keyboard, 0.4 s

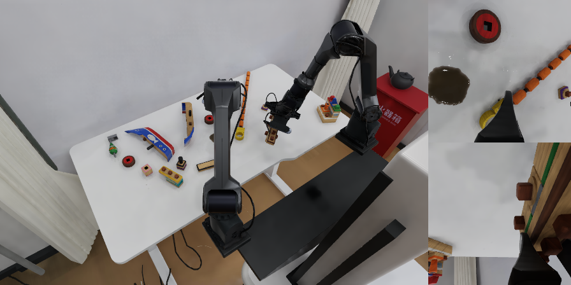R 268 799 825, 0 84 55, -93 -20 31, 31. L 59 810 870, 12 86 49, 55 -47 69, 67. Camera 932, 0 77 64, 100 0 0

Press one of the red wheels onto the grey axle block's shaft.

R> r5 s11 q3 j1 x31 L> a27 f28 w10 k1 e10 j13
